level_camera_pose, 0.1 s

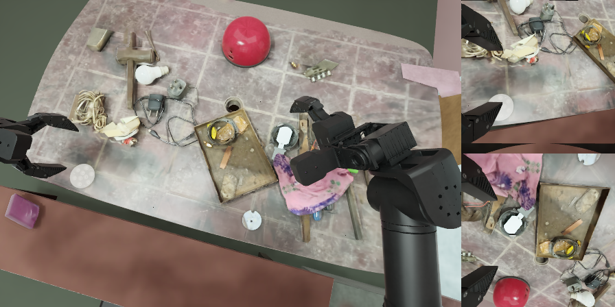R 162 630 226, -25 88 39, -40 -46 79, 108. L -408 642 186, 33 93 15, -33 27 -91, 93. Camera 761, -1 97 26, 100 1 0
R541658306475588539460454579108 L398661296533593515467527409093

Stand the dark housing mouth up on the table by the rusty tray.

R539660308481592535446461575102 L396664294525596510456521412092
